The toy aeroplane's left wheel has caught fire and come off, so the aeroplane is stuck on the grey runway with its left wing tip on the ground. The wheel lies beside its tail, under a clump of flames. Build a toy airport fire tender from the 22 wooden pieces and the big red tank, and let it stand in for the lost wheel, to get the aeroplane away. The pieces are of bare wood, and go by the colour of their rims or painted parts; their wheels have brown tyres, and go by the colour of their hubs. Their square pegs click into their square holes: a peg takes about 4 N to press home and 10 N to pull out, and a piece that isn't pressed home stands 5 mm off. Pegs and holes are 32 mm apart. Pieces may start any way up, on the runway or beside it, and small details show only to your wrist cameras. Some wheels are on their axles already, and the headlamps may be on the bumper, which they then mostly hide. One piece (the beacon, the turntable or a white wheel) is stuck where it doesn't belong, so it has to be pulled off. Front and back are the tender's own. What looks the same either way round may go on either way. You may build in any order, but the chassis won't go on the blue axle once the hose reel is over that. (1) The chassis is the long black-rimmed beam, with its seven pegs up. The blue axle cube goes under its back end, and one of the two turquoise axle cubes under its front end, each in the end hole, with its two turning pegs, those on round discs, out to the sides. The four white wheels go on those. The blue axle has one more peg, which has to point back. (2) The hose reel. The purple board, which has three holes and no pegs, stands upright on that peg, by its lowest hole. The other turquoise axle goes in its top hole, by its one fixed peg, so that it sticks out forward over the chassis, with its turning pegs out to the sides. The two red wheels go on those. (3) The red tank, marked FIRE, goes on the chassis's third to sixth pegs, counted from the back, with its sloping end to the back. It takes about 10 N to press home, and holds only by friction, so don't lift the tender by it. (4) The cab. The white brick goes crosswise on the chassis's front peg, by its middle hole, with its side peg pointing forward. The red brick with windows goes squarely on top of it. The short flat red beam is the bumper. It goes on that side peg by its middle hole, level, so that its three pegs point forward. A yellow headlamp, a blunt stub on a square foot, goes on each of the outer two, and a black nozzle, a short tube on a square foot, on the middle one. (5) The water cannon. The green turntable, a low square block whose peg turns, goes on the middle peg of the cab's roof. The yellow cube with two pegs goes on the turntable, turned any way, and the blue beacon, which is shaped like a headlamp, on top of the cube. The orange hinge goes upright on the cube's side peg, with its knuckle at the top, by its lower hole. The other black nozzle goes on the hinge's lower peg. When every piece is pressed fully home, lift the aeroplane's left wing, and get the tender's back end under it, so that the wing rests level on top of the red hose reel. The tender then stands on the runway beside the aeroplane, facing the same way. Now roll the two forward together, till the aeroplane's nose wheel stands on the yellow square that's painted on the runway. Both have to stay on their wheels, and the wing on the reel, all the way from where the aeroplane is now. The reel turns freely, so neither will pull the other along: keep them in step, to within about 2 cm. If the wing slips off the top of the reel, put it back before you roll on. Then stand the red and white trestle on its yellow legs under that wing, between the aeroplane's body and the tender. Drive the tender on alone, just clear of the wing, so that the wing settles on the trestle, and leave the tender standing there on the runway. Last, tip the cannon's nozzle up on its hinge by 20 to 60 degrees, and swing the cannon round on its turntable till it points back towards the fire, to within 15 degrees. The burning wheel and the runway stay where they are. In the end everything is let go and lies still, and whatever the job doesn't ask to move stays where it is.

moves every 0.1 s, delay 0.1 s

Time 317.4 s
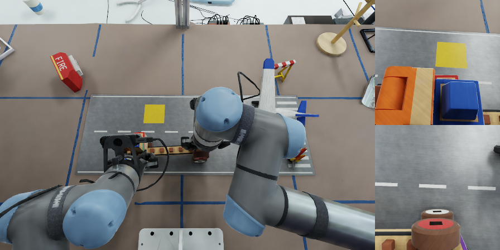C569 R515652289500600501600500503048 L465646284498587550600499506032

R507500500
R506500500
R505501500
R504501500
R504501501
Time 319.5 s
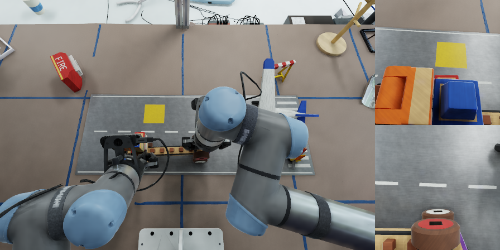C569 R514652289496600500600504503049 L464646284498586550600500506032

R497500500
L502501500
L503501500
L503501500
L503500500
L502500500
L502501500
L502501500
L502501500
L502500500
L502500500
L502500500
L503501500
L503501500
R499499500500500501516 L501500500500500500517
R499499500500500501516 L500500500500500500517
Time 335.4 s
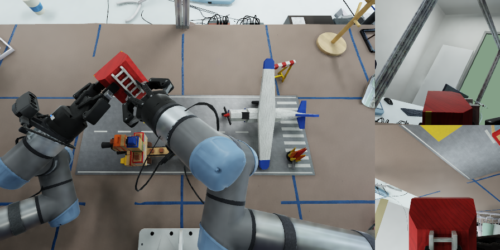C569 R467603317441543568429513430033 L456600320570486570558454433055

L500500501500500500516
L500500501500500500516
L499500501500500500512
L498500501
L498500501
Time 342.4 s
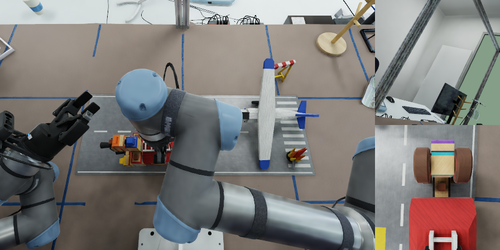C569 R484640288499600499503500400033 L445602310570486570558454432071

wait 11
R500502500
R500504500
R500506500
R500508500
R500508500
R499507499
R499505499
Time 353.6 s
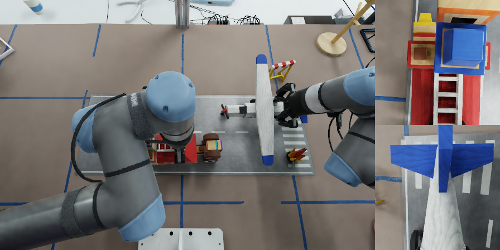C569 R578652325483596522502522403051 L498642288500600500494500600033

R494485515477501491490 L547500501
R495487513480501492490 L547500501
R496490510484501494490 L547500502
R496492508488501496490 L547500502
R497495506492501498490 L548500502
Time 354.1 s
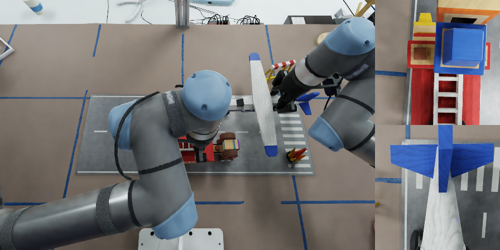C569 R576648329491600501502501400051 L512642289500600500494500600033

R498496504496500499490 L548501501
R499497503 L548500501
R499498502 L547501501
R500498502 L547501501
R500498502 L547501501
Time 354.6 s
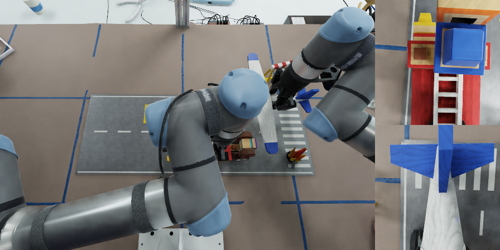C569 R576648330492600497502497400051 L526642290500600500494500600033

R500498501 L543500501
L540500501
R500500501 L532500500
R500501500 L526501500
R500502499502501501490 L517501499
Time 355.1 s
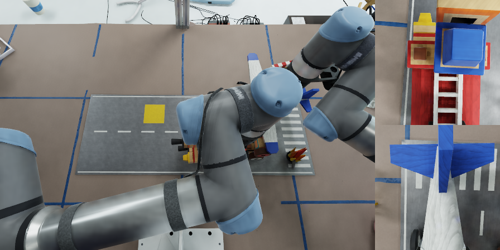C569 R576648330492600497502497400051 L537642290500600500494500600033

R501503499503501501490 L511501499
R501503498503500501490 L506501499
R501503497 L504501499
R501502498 L502501499
R500501498 L502501499
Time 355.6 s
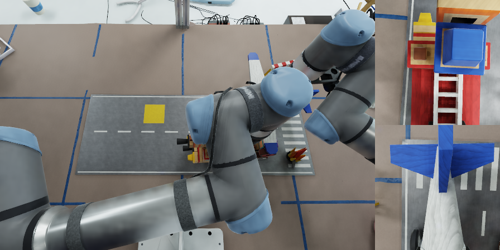C569 R576648330491600500502500400051 L540642290500600500494500600033

R500501498
R500501498
R500501498
hold
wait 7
R501501500500501500515
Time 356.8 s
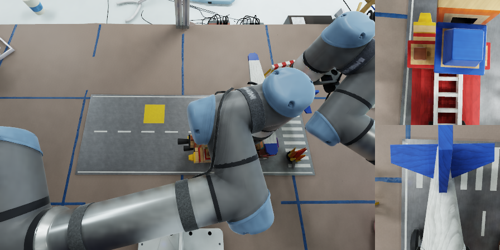C569 R576648330491600500502500400051 L540642290500600500494500600033

R501501500500501500515
R501501500500501500515
R501501500500500500515
R501501500500500500511
R500500501
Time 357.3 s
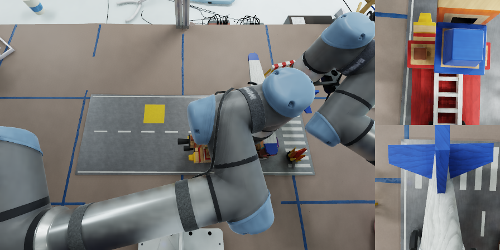C569 R576649329491600500502500400066 L540642290500600500494500600033

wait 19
R498500500
R495500500
R493500500 L500501500
R491500500
R490501500 L498501501
R490501499 L495501500
R489502499 L492501500
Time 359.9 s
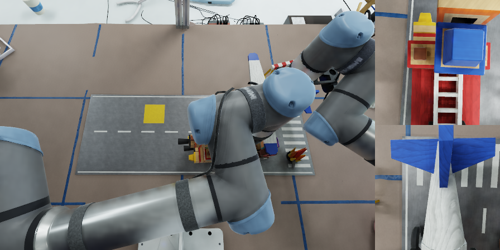C569 R574648330491600500502500400066 L541642290500600500494500600033

R488501499 L489501500
R486501499 L485501500
R484501498 L482501500
R480501498 L478501500
R477502498 L475501500
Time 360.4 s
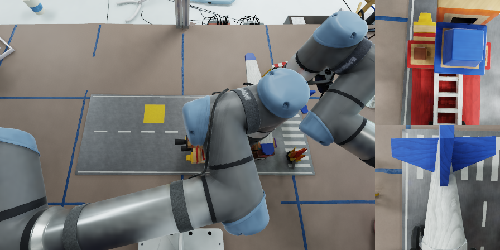C569 R571648330491600500502500400066 L538642290500600500494500600033

R472502498 L471501500
R469502498 L467501500
R464502498 L462501500
R460501497 L457501500
R455501497 L453501500
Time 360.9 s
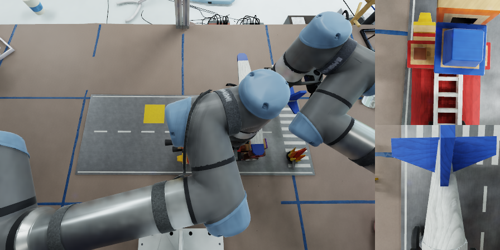C569 R562648329491600500502500400066 L529642289500600500494500600033

R452501497 L449501500
R448501497 L445501500
R446501497 L442501500
R443501497 L440501499
R442501497 L438501499
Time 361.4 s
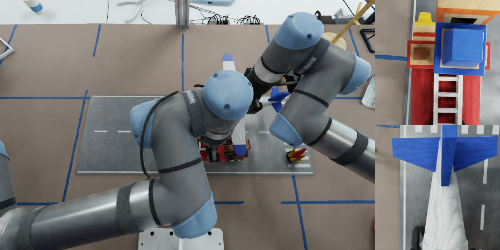C569 R547648329491600500502500400066 L514642289500600500494500600033

R441501496 L438501499
R441501496 L438501499
R442501496 L439501499
R443501496 L440501499
R446501497 L443501499
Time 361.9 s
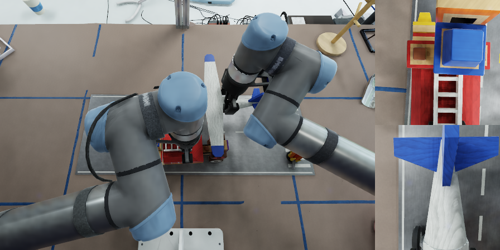C569 R530648328491600500502500400066 L497642288500600500494500600033

R449501497 L446501499
R453501497 L450500500
R457501497 L454500500
R462501497 L459500500
R465501497 L463500500
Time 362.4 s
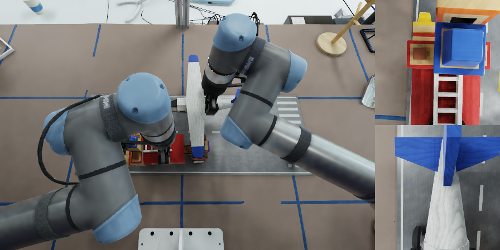C569 R516649328491600500502500400066 L483642288500600500494500600033

R470501497 L468500500
R474501497 L472501500
R478501497 L476500501
R481501498 L479500501
R484501498 L482500501
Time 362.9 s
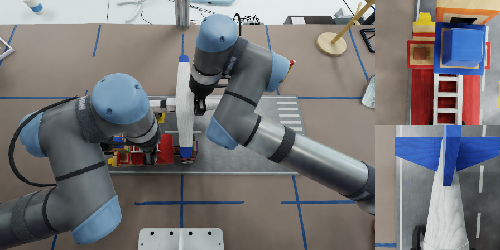C569 R509649328491600500502500400066 L475642287500600500494500600033

R486501498 L484500501
R490501498 L488501501
R493501498 L491500501
R495501498 L494500501
R496501498 L495500501
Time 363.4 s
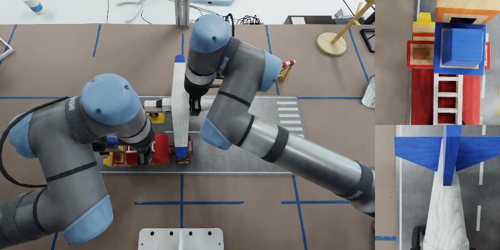C569 R506649327491600500502500400066 L472642287500600500494500600033

R497501498 L496500501
R498501499 L496500501
L496501501
L496501501
L497501501
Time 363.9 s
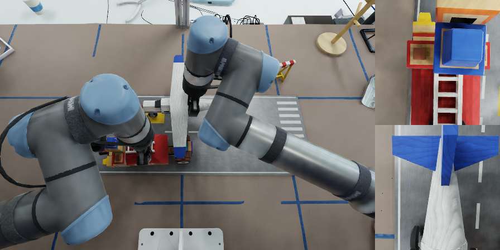C569 R505649327491600500502500400066 L472642287500600500494500600033

L497500501
L497500501
L497500501
L497500501
L497500501
L497501501
R505489501 L497500501
R508479501 L497500501
R515462503 L497500501
R521449505 L497500501
R539441514500499499500 L497501501
R555437522500497499500 L497500501
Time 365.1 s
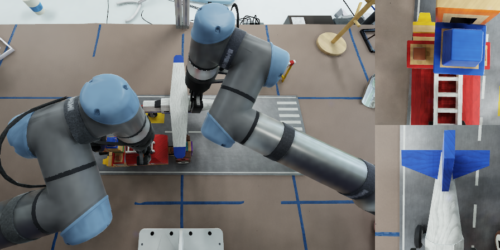C569 R508639328491600500502500400066 L472642287500600500494500600033

R574442532500496498500 L497500501
R587448539500494498500 L497500501
R597460544500493498500 L497500501
R603469547500493497500 L497500501
R607480549501492497465 L497500501
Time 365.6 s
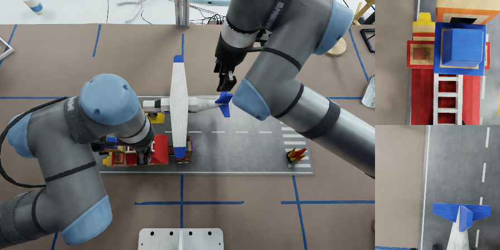C569 R532624339493600500508500400066 L472642287500600500494500600033

R609488550501492497465 L497500501
R610497551500492497465 L497500501
R610504551500492497490 L497500501
R610513551500492497481 L497500501
R610519551500492497495 L497500501
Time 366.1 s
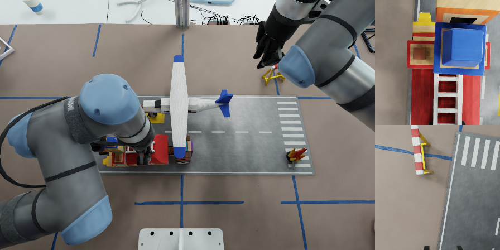C569 R565622354496600500517500401031 L472642287500600500494500600033

R603525547500493497500 L497500501
R596529544500494498500 L497500501
R577528535500495498500 L497500501
R561526528500496499500 L497500501
R541518518 L497501501
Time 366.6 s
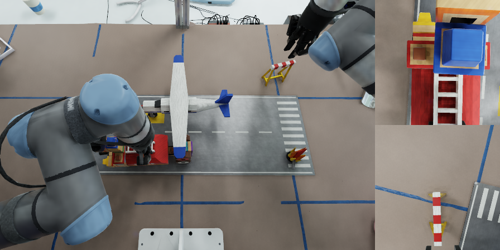C569 R592629367499600500523500403031 L472642287500600500494500600033

R525512511 L497500501
R514507506 L497500501
R508504503 L497500501
R505502501 L497500501
R503501500 L497501501
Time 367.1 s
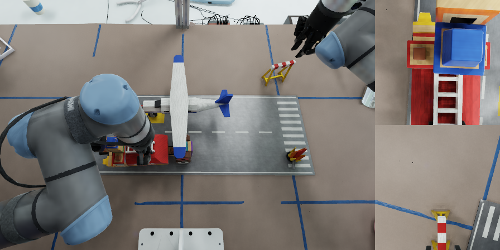C569 R598632370499600500525500403031 L472642287500600500494500600033

R502501500 L497500501
L497500501
L497500501
L497500501
L497500501
L497501501
L497500501
R504509501 L497500501
R508519502 L497500501
R509528503 L497500501
R509536503 L497501501
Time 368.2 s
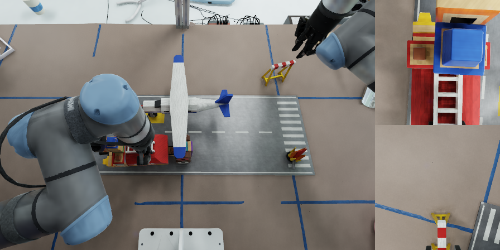C569 R600635370499600500524500403031 L472642287500600500494500600033

R505536501 L497500501
R503534500 L497500501
R501525499 L497500501
R499517499 L497500501
R499510499 L497500501
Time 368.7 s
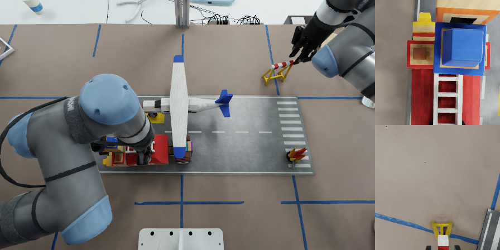C569 R602644371499600500524500403031 L472642287500600500494500600033

R498506499 L497500501
R498503499500500500469 L497500501
R498502499500500500469 L497500501
R498501499500500500469 L497501501
L497500501
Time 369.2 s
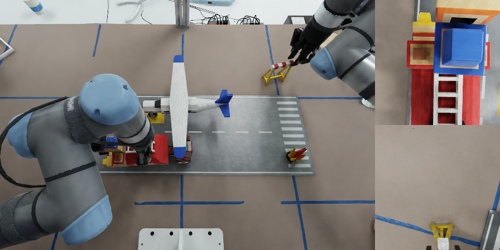C569 R602645371499600500524500403015 L472642287500600500494500600033

R499501499500500500485 L497501501
R499501499499500500486 L497500501
R499501499499500500486 L497500501
R499501499499500500486 L497500501
L497500501
L497500501
L497501501
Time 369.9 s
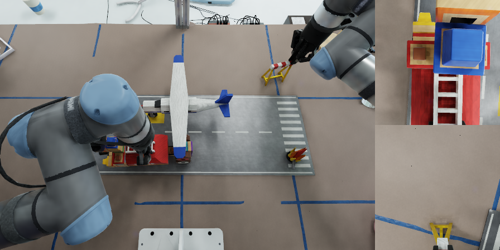C569 R602645371499600499524500403014 L472642287500600500494500600033

L497500501
L497500501
L497500501
L497500501
L497500501
L497500501
L497500501
L497501501
L497501501
L497500501
L497500501
L497500501
L497500501
L497500501
L497500501
L497500501
R502489499500497500490 L497500501
R504477498500495499490 L497500501
R514466494500485499490 L497500501
R525458492501475498490 L497501501
R525460478499469497490 L497500501
R522465465497467495490 L497500501
R506474446495472494490 L497500501
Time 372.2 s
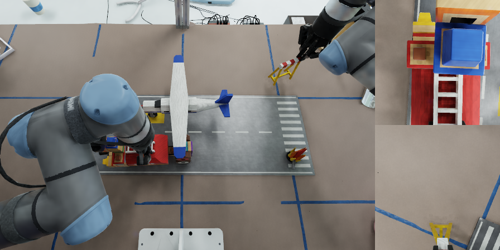C569 R606636367501600499544498410014 L472642287500600500494500600033

R492483431493477492490 L497500501
R474491418492486492490 L497500501
R460498409491492492490 L497500501
R450501406493498492490 L497500501
R443503405494503493490 L497500501
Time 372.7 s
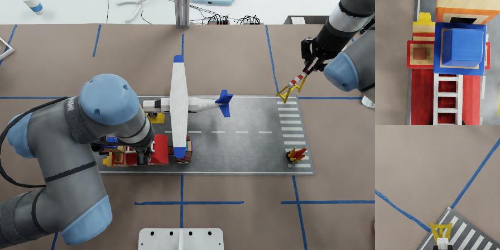C569 R600632345510599492559488420014 L472642287500600500494500600033

R436503408496506495490 L497500501
R431503412497508497490 L497500501
R422503420500511500490 L497500501
R415504428501512502490 L497500501
R406506443504516505490 L497500501
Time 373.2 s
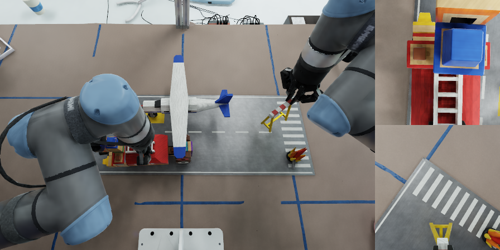C569 R580633319513598488552483416014 L472642287500600500494500600033

R399508455505519507490 L497500501
R392511472508524508490 L497500501
R389514485509529508490 L497500501
R395517496509533507490 L497500501
R403519503509535506490 L497500501
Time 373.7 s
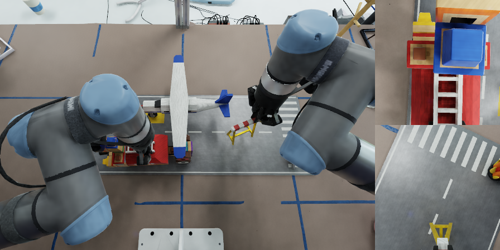C569 R549637308504600493531492405014 L472642287500600500494500600033

R421517505507531504490 L497500501
R437515506506527503490 L497500501
R457510504504518502490 L497500501
R473506503502511501490 L497500501
R485502502501506501490 L497500501
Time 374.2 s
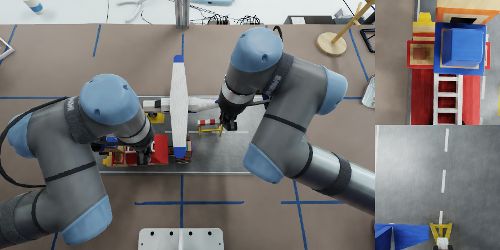C569 R529642310500600499504499400014 L472642287500600500494500600033

R492500501 L497501501
R495499501 L497500501
R497499500 L497500501
R498499500 L497500501
R498499500 L497500501
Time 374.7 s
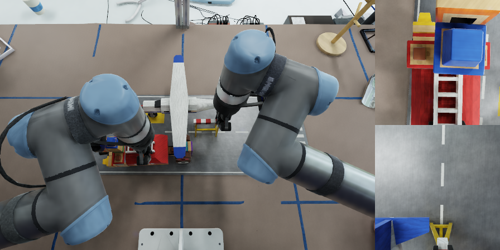C569 R528642310499600499501499400014 L472642287500600500494500600033

R498499500 L497500501
R498499500 L497500501
L497500501
L497500501
L497500501
L497500501
L497500501
L497500501
L497500501
R489503500 L497500501
R478506500 L497500501
R466505499 L497500501
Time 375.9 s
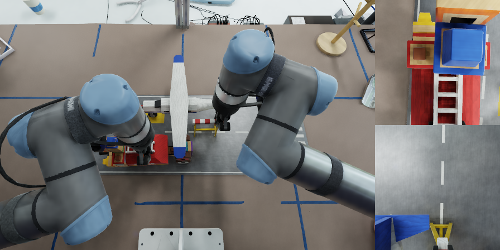C569 R526642310499600499501499400014 L472642287500600500494500600033

R457504499 L497500501
R452503499 L497500501
R450502499 L497500501
R458503499 L497500501
R467504499 L497500501
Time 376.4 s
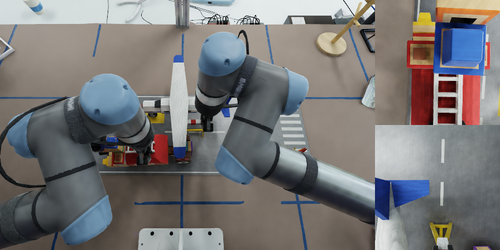C569 R513644310499600499501500400014 L472642287500600500494500600033

R478503499 L497501501
R487503499 L497500501
R493502499 L497500501
R497501499 L497500501
L497500501
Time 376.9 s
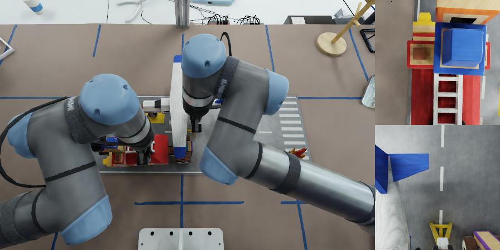C569 R508644310499600500501500400014 L472642287500600500494500600033

L497500501
L497500501
L497500501
L497500501
L497500501
L497500501
L498500501
L498500501
L498500501
R500500500500500500517 L498500501
R500500500500500500517 L498500501
R500500500500500500517 L498500501
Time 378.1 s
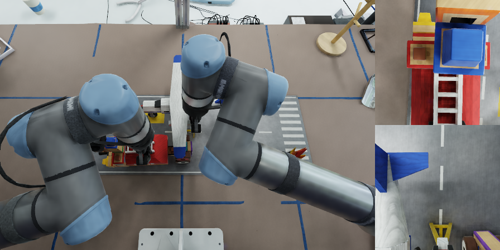C569 R508644310499600500501500400014 L472642287500600500494500600033

R500500500500500500517 L498500501
R500500501500500500508 L498500501
L498500501
L498500501
L498500501
L498500501
L498500501
L498500501
L498500501
R500486501500500500537 L498500501
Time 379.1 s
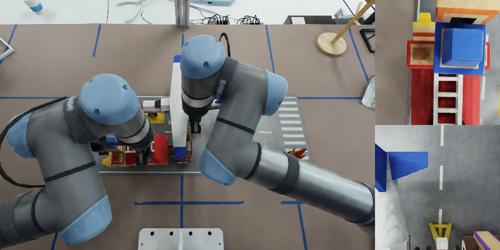C569 R507645309499600499501499400031 L472642287500600500494500600033

R501472501500500500537 L498500501
R500465507500500501537 L498500501
R498461514500500502537 L498500501
R495472532500500504521 L498500501
R492484548501500507507 L498500501
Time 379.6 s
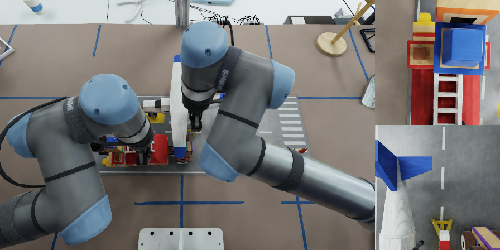C569 R507637312498600499501499400068 L472642287500600500494500600033

R492495552501500507500 L498500501
R492502550501500507500 L498500501
R495504536500500505500 L498500501
R497503523500500503500 L498500501
R498502513 L498500501
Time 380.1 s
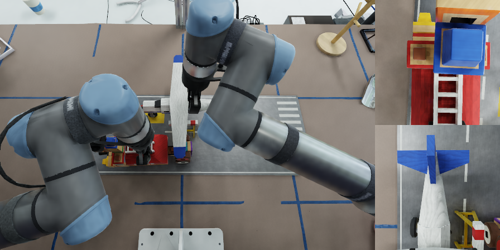C569 R505636325491600500501500400068 L472642287500600500494500600033

R499501506 L498500501
R500500503 L498500501
L498500501
L498500501
L498500501
L498500501
L498500501
L498500501
L498500501
L498500501
R503510500 L498500501
R506520500 L498500501
R507530500 L498500501
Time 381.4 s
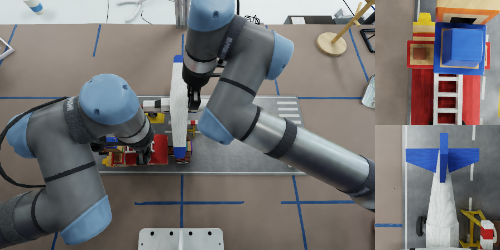C569 R505636327491600500501500400068 L472642287500600500494500600033

R507539499 L498500501
R504538498 L498500501
R502536498 L498500502
R501526498 L498500501
R501518498 L498500501
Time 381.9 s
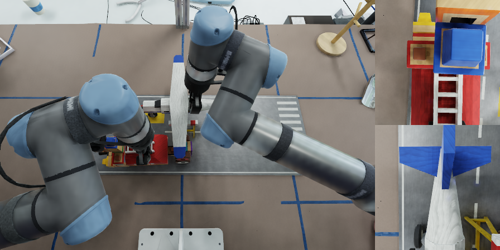C569 R506646327491600500501500400068 L472642287500600500494500600033

R501511498 L498500501
R501507498 L498500501
R501505498500500500460 L498500501
R501504498500500500460 L498500501
R501503498500500500460 L498500501
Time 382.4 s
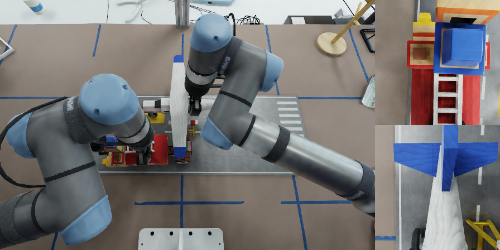C569 R506648327491600500501500400067 L472642287500600500494500600033

L498500501
R500501499500500500460 L498500501
R500500499500500500460 L498500501
R501500499500500500460 L498500501
R501500499500500500460 L498500501
